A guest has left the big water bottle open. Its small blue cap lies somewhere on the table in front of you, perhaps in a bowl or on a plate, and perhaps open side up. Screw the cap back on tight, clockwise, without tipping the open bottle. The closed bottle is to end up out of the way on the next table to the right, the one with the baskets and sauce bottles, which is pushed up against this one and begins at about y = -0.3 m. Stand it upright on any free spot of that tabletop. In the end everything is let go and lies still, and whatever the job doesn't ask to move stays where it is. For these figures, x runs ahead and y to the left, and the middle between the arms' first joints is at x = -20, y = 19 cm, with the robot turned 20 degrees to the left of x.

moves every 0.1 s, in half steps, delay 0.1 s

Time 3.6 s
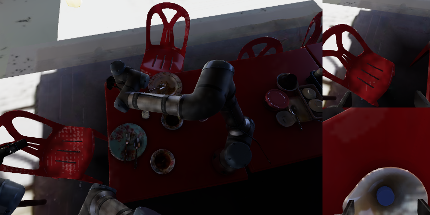C565 R446758387500600500525500597087 L361666289476586545591502542088

R512512501500502500460
R516520501
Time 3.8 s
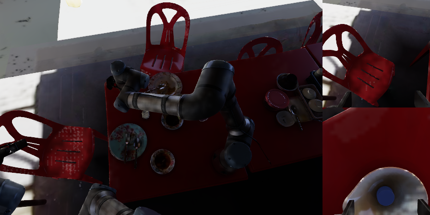C565 R446759387500600500525500597081 L361666289476586545591502542088

R518524501500500502465
R518528501500500502479
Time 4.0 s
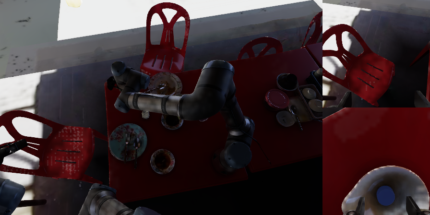C565 R447760387501600500525500597054 L361666289476586545591502542088

R514530501500500502493
R510532501500500500494
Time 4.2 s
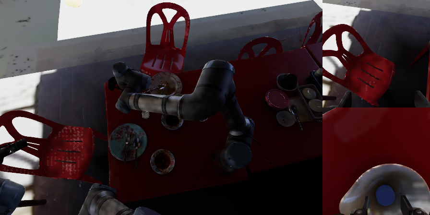C565 R448762387500600500525500597044 L361666289476586545591502542088

R506532502
R506534502
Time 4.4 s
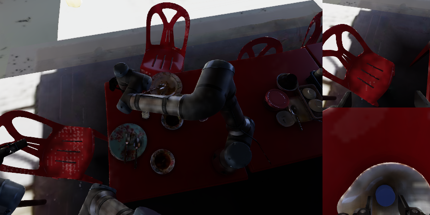C565 R448763387500600500525500597040 L361666289476586545591502542088

R504532502
R504528502
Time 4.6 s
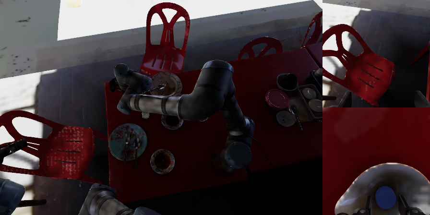C565 R448765387500600499525500597040 L361666289476586545591502542088

R504522502
R502518502
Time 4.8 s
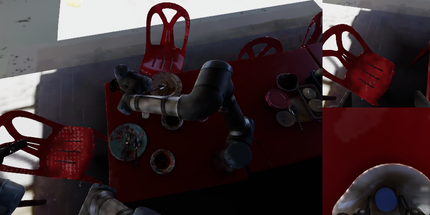C565 R448767387500600499525500597041 L361666289476586545591502542088

R502514502502500500460
R502510502502500500460
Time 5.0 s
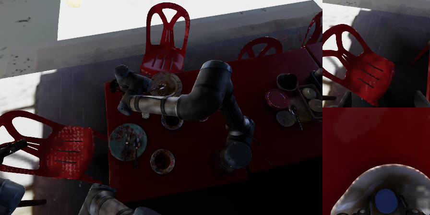C565 R448768387500600499525500597041 L361666289476586545591502542088

R502506502502500500460
R504506500
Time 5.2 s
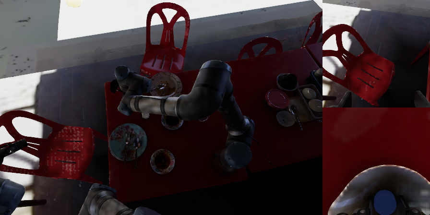C565 R448768387500600500525500597036 L361666289476586545591502542088

R502504500500500500469
R502504500500500500469
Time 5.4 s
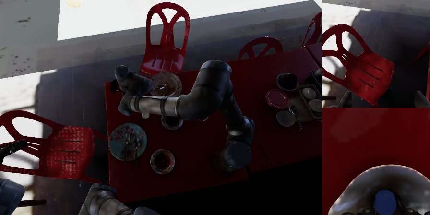C565 R448768388500600500525500597031 L361666289476586545591502542088

R504490500500500500469
R504476500
R512448497
R522420496
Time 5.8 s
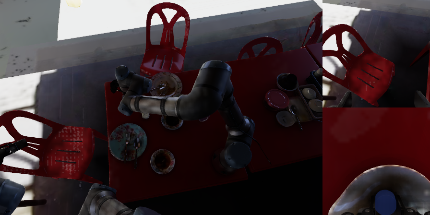C565 R449768387500600500525500597031 L361666289476586545591502542088

R545396491500502500490
R569382485500504500490
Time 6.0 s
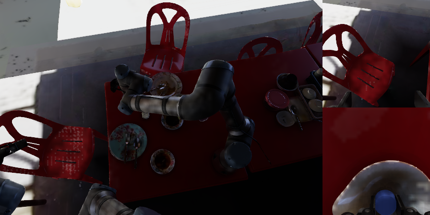C565 R450764387500600500525500597031 L361666289476586545591502542088

R602380477500508500490
R626384473500512500490
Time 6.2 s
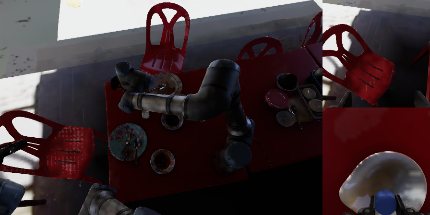C565 R453757386500600500525500597031 L361666289476586545591502542088

R645388469500516500490
R616416474500514500490
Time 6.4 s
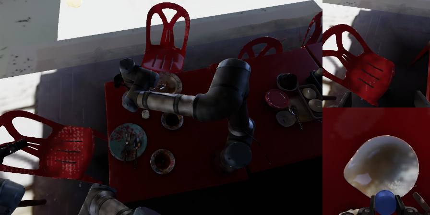C565 R460750385500600500527500596031 L361666289476586545591502542088

R622420473500516500490
R626420473500516500490
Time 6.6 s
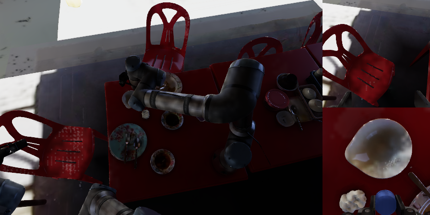C565 R468744383500600500531500595031 L361666289476586545591502542088

R641412470500518500490
R651404467500520500490
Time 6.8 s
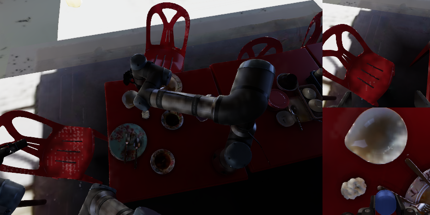C565 R475739381500600500533500594031 L361666289476586545591502542088

R620424475500516500490
R622424473500518502490
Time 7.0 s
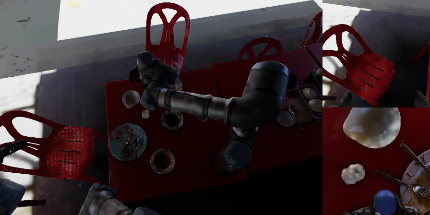C565 R483734380500600500537500593031 L361666289476586545591502542088

R626422471500518502490
R639412468500520500490
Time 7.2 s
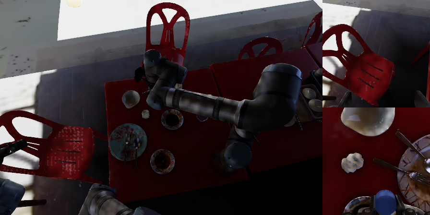C565 R491729378500600500540500592031 L361666289476586545591502542088

R651406465500522500490
R620426473500518500490
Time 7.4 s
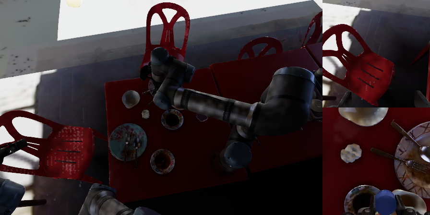C565 R498724376500600500544500590031 L361666289476586545591502542088

R622424473500518500490
R628422471500518500490
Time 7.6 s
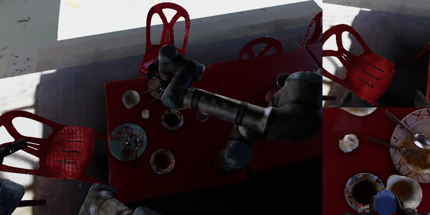C565 R507719374500600500548500588031 L361666289476586545591502542088

R641414468500520500490
R651406465500522500490
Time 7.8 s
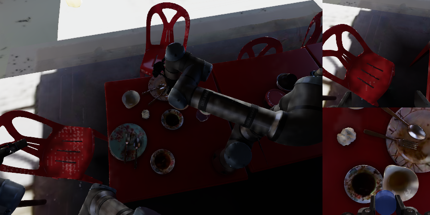C565 R514714373500600500551500586031 L361666289476586545591502542088

R618426473500516500490
R622424471500516500490
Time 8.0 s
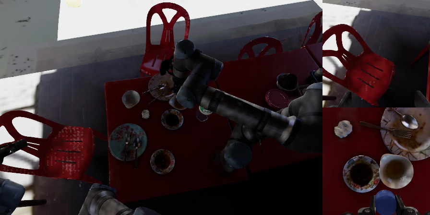C565 R522708371500600500554500584031 L361666289476586545591502542088

R626422471500518500490
R641414468500520500490
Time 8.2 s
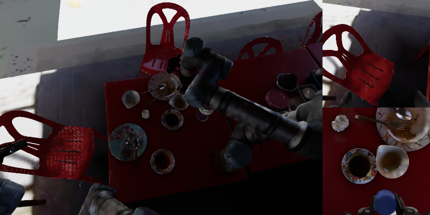C565 R529704369500600500557500582031 L361666289476586545591502542088

R651404467502522500490
R618424473502516500490
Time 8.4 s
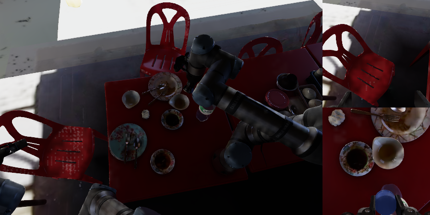C565 R538699367500600500560500580031 L361666289476586545591502542088

R620422473502518500490
R614428474500516500490
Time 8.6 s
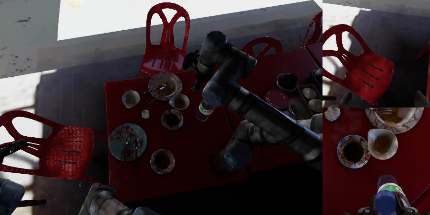C565 R546694365500600500563500577031 L361666289476586545591502542088

R616426472500516500490
R602436477500514500490
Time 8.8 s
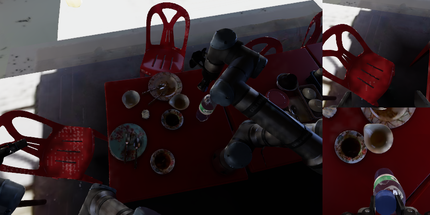C565 R552689364500600500566500575031 L361666289476586545591502542088

R584446480500512500490
R557464486500508500490
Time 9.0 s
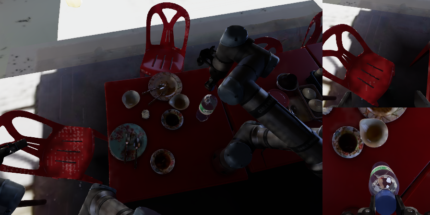C565 R559685363500600500568500573031 L361666289476586545591502542088

R535478491
R518488495
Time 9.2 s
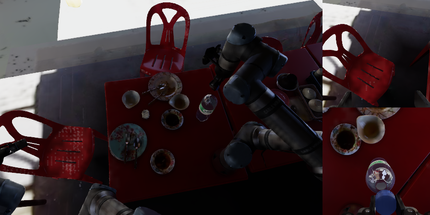C565 R563683362501600500570500572031 L361666289476586545591502542088

R510492497
R506496498
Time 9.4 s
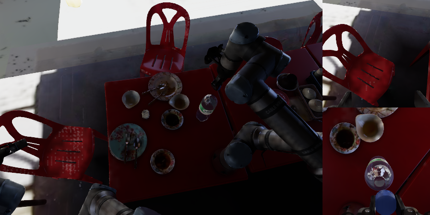C565 R564682361501600500570500571031 L361666289476586545591502542088

R504498500
R502498500
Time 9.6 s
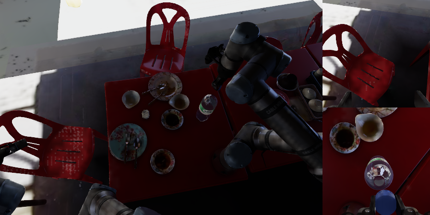C565 R564682361501600500570500571031 L361666289476586545591502542088

hold
hold
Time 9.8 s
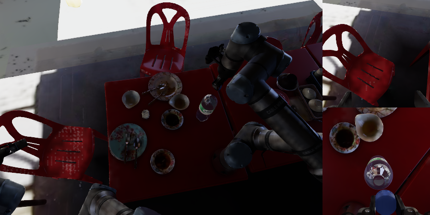C565 R565682361500600500570500571031 L361666289476586545591502542088

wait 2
L500500504
L497500518502504500500
L495498538504508502500
L493498564508514505500
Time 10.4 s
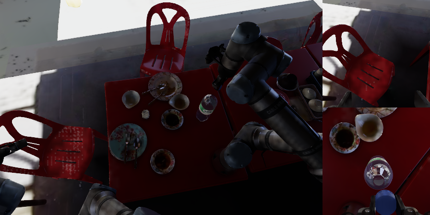C565 R565682361500600500570500571031 L361666290477586546591502542088

L495496596512522505500
L499498626516528505500
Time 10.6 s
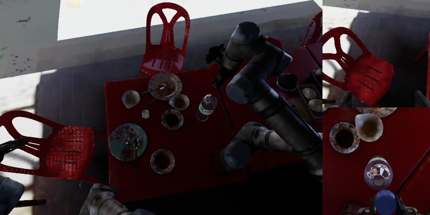C565 R565682361500600500570500571031 L360666293477585547592503540088

L511502657518534505500
L527506684522540506500
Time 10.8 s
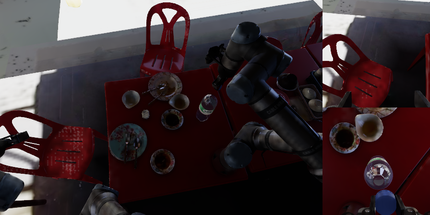C565 R565682361500600500570500571031 L360666300479583551594503535088

L551512710524546506500
L579518732528552504500
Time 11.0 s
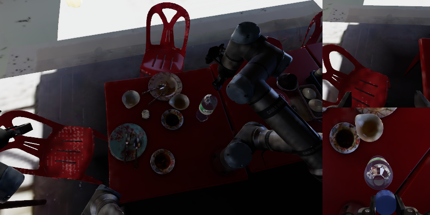C565 R565682361500600500570500571031 L361666311482581556596502527088

L616526749530556504500
L600522694524544502500
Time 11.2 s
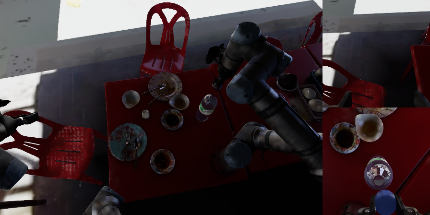C565 R565682361500600500570500571031 L365667324487577562598502517088

L634530700524548500500
L672540703526552498500
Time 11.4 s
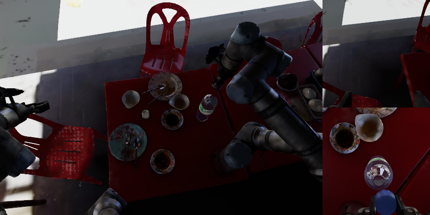C565 R565682361500600500570500571031 L371669338494574567600502507088

L645534659520542497500
L688544668524548496500
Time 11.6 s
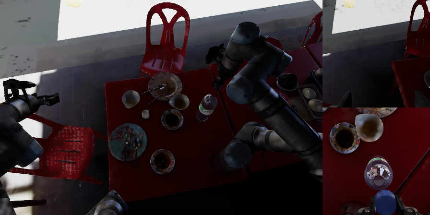C565 R565682361500600500570500571031 L380671349501570571600502497088

L732554667525552494500
L695546631520542495500
